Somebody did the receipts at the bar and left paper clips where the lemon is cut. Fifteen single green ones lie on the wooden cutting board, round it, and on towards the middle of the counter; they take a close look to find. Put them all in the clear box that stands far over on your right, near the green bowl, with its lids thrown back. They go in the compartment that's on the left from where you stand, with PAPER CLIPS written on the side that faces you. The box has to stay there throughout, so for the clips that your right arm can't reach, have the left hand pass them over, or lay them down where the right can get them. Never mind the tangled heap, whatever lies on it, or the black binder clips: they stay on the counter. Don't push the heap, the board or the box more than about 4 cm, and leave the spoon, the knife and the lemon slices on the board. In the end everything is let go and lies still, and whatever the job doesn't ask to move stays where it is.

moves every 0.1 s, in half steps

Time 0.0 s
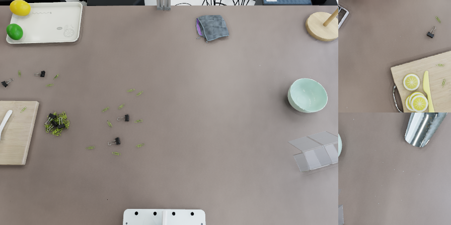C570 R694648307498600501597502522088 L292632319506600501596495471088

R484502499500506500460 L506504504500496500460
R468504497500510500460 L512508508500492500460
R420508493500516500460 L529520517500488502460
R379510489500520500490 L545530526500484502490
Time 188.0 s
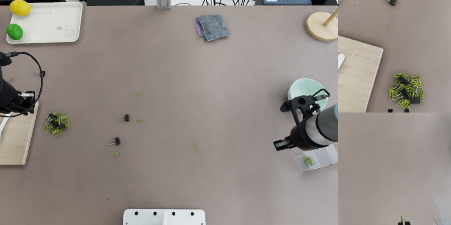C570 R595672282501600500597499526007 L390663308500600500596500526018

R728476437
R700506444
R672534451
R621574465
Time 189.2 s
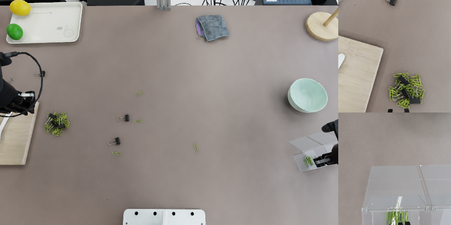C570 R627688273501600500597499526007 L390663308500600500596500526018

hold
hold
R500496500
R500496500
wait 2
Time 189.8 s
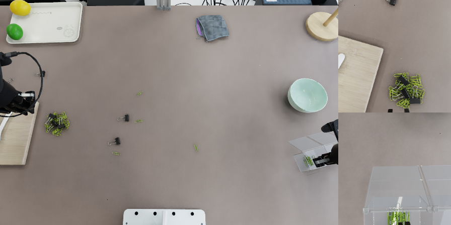C570 R627688273500600500597500526007 L390663308500600500596500526018

hold
hold
hold
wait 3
R500500500500500500511
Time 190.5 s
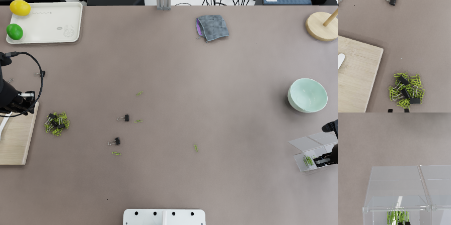C570 R627688273500600500597500526007 L390663308500600500596500526018

R500498500500500500511
R500484500500500500511
R500468500500500500511
R496430500
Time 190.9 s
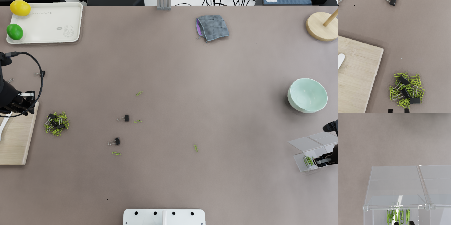C570 R627686273501600500597499526018 L390663308500600500596500526018

R492400500
R456394504
R422400505
R370430509
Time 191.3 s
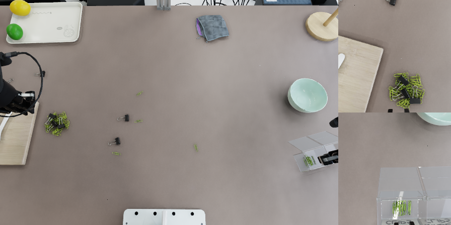C570 R623675274501600500597499526018 L390663308500600500596500526018

R330460511
R300486514
R282504515
R274512513
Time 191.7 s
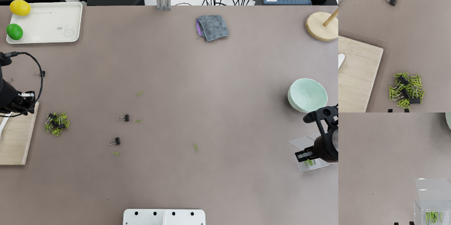C570 R601672275501600500597499526018 L390663308500600500596500526018

R268518513
R266520514
R268522513
R268524513
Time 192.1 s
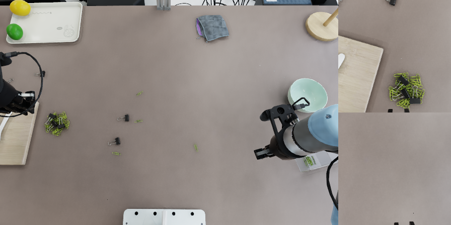C570 R577674277500600500597500526018 L390663308500600500596500526018

R268524513
R272528513
R274530513
R300538510
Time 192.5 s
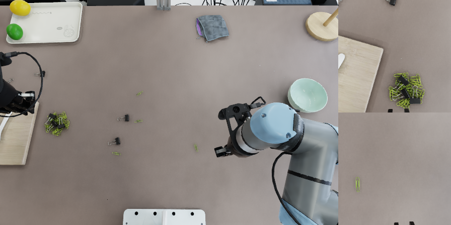C570 R547678279500600500597500526018 L390663308500600500596500526018

R324546509
R372548505
R412546504
R446534502
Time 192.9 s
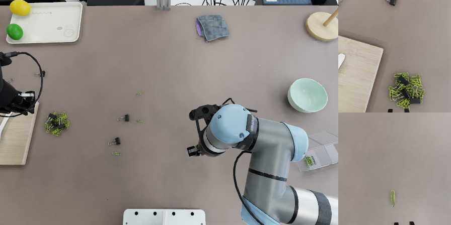C570 R530683280501600500597499526018 L390663308500600500596500526018

R470522499
R484514499
R490508498
R494504498
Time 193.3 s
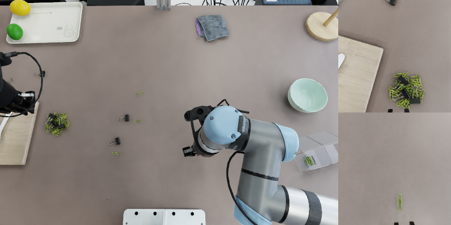C570 R527685280501600500597499526018 L390663308500600500596500526018

R496502498
hold
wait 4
R498514510
R497526518
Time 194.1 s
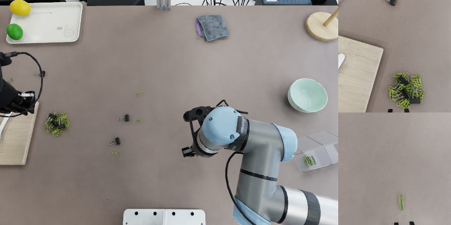C570 R527686280501600500597499526018 L390663308500600500596500526018

R493542526
R493550532
R493550528
R495546522
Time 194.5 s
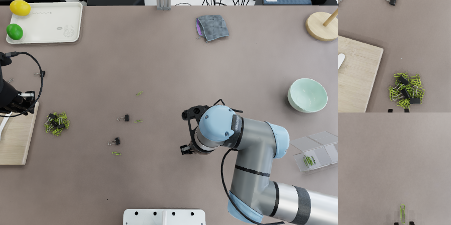C570 R526691283501600500597499526018 L390663308500600500596500526018

R499534516
R500526510
R500516508
R500510504
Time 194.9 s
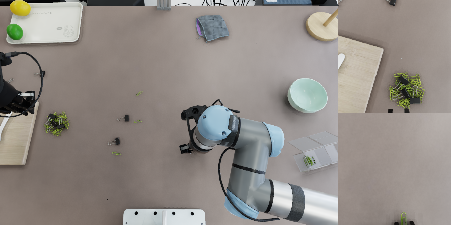C570 R526695284501600500597499526018 L390663308500600500596500526018

R500506504
R500502504
hold
R504502502
R504502502
R504502502
R504502502
R504502502
R504502502
R504502502
R504502502
R504502502
R504502502
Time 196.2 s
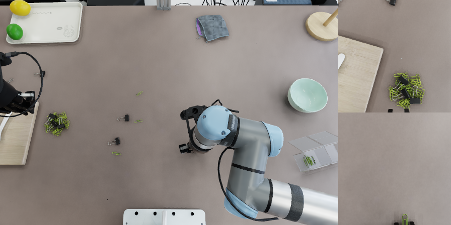C570 R525695285500600500597500526018 L390663308500600500596500526018

R504502502500500500489
R504502502500500500489
R504502502500500500489
R504502502
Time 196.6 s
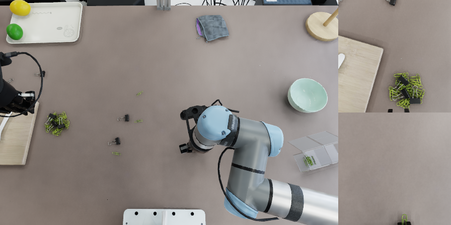C570 R525695285500600500597500526009 L390663308500600500596500526018

R506484502
R506466502
R526426499
R542390496
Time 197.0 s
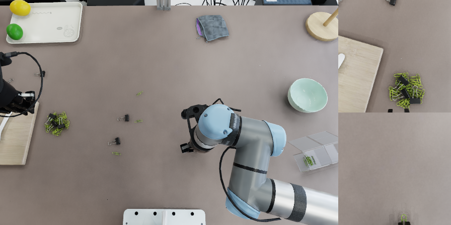C570 R526692285500600500597500526007 L390663308500600500596500526018

R594384490
R639388482
R681412477
R709432473
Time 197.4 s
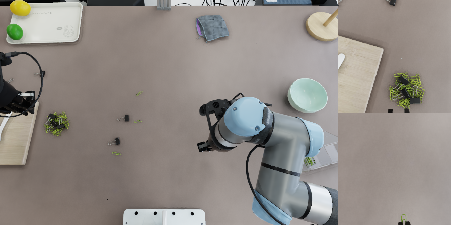C570 R541679283500600500597500526007 L390663308500600500596500526018

R725448471
R731458471
R735464468
R735468468
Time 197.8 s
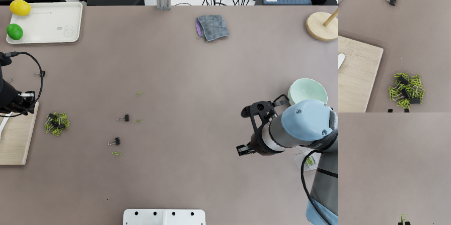C570 R565675280500600500597500526007 L390663308500600500596500526018

R735468468
R737470468
R735472466
R733476467
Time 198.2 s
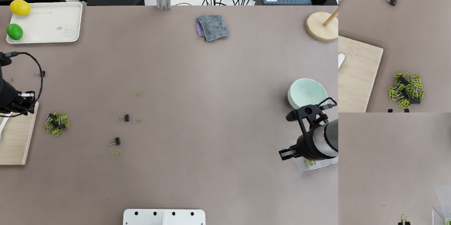C570 R597672276500600500597500526007 L390663308500600500596500526018

R705506470
R677536475
R627576481
R584606489
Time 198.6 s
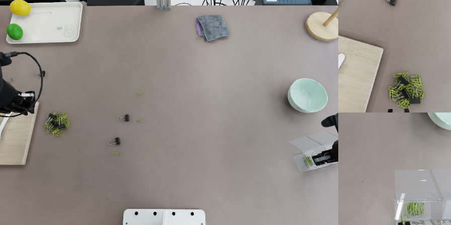C570 R618675273500600500597500526007 L390663308500600500596500526018

R548602492
R524590495
R510562498
R504538500
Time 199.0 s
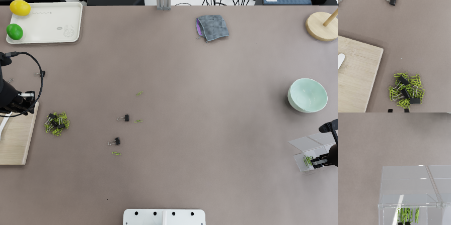C570 R623686272500600500597500526007 L390663308500600500596500526018

R500520500
R500510500
R498504500
hold
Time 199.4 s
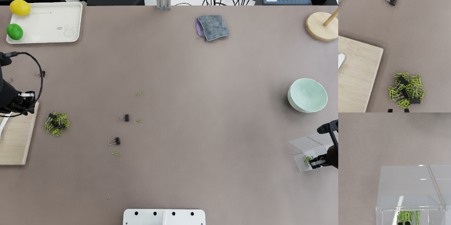C570 R623688272500600500597500526007 L390663308500600500596500526018

hold
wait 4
R500498500500500500511
R500496500500500500511
R500480500500500500511
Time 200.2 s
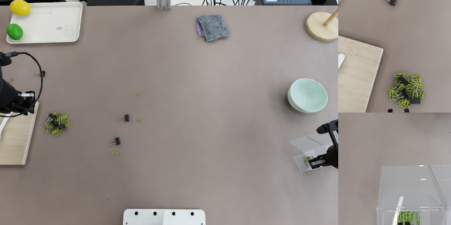C570 R623688272500600500597500526012 L390663308500600500596500526018

R500464500500500500511
R498426502500496500500
R494394502500494500500
R454390512500484500500
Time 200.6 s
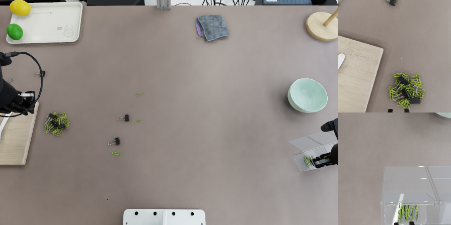C570 R622683272500600500596500527018 L390663308500600500596500526018

R415396523500476500500
R365428536500466500500
R324456547500460500500
R298480554500452500500
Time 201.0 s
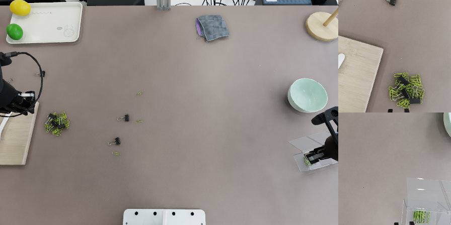C570 R608671276500600500592500539018 L390663308500600500596500526018

R282496557500448500500
R274506559500444500500
R270510559500440500500
R270514559500438500500
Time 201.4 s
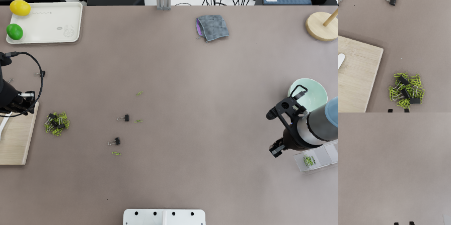C570 R582672283500600500581500559018 L390663308500600500596500526018

R268514559500434500500
R268516559500434500500
R268516559500432500500
R268516559500432500500
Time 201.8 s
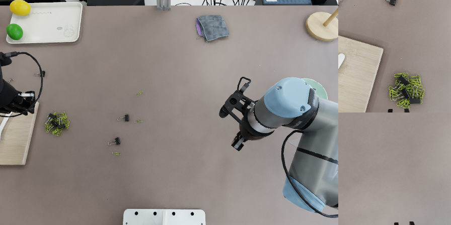C570 R554674291500600500562500579018 L390663308500600500596500526018

R268516559500430500500
R268514559500430498500
R268514561500432498500
R268514561500434498500
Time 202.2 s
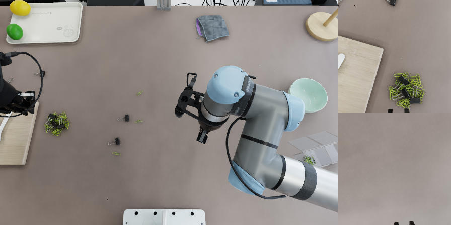C570 R526676298500600500537500593018 L390663308500600500596500526018

R268514561500436500500
R270518559500438500500
R272522559500440500500
R296532552500444500500
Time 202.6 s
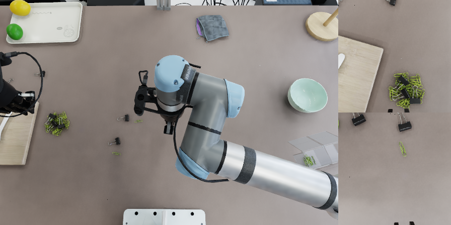C570 R499678306500600500512500599018 L390663308500600500596500526018

R318540545500448500500
R367542533500454500500
R409544522500458500500
R446534512500470500500
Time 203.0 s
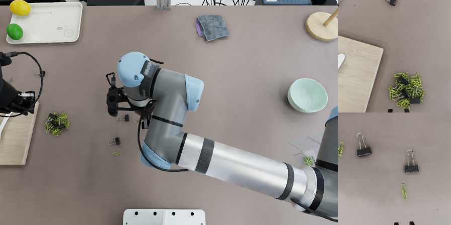C570 R481683310500600500492500600018 L390663308500600500596500526018

R470524505500480500500
R484514503500488500500
R492508500500494500500
R496504500
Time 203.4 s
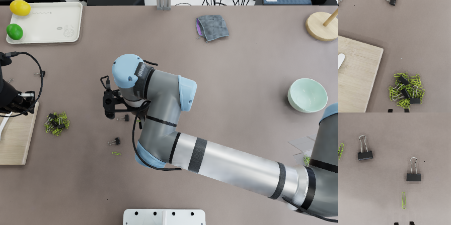C570 R478685311500600500485500599018 L390663308500600500596500526018

hold
hold
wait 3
R492512500
R482526503
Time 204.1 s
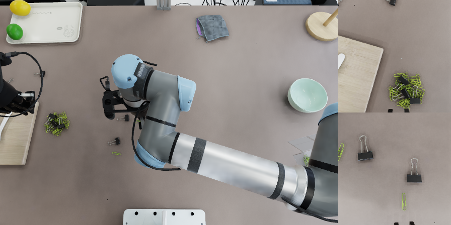C570 R478686311500600500485500599018 L390663308500600500596500526018

R472540503500498500500
R466550503
R470550503
R476546503
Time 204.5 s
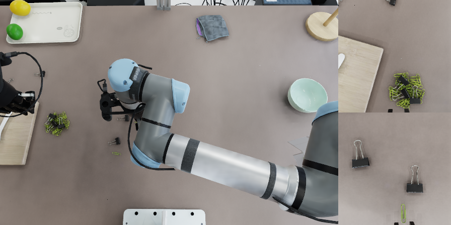C570 R475690311500600500484500599018 L390663308500600500596500526018

R486536501
R492526500
R496518500
R498512500
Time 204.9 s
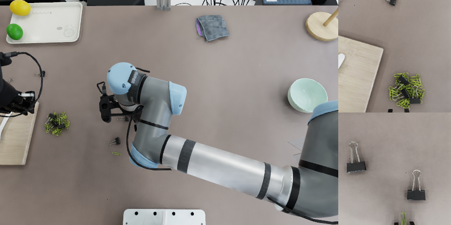C570 R473695311500600500484500599018 L390663308500600500596500526018

R498506500
hold
hold
hold
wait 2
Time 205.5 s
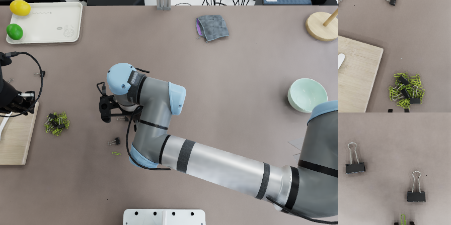C570 R473695312500600500484500599018 L390663308500600500596500526018

R502502500500500500489
R502502500500500500489
R502502500500500500489
hold
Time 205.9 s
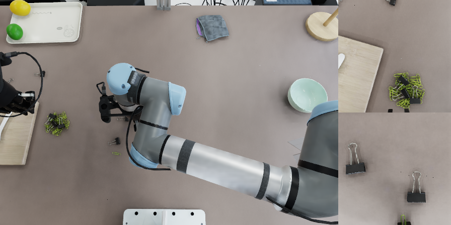C570 R473695311500600500484500599008 L390663308500600500596500526018

R502484500
R504462500
R522426495498508500500
R542392492500516500500
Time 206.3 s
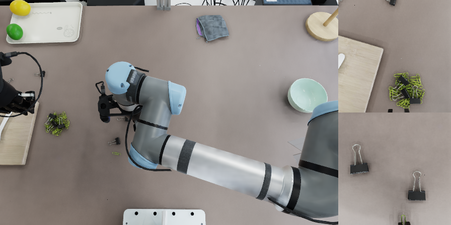C570 R473692311500600500485500599007 L390663308500600500596500526018

R595388480500526500500
R641392468500536500500
R682418457500544500500
R710438449500550500500
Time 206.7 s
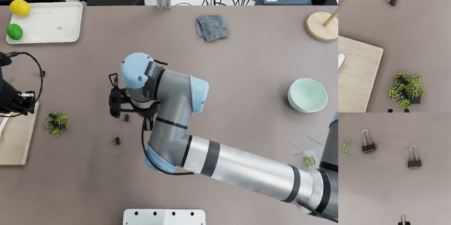C570 R487680307500600500498500600007 L390663308500600500596500526018

R724456445500554500500
R732468445500558500500
R736472442500562500500
R736476442500566500500
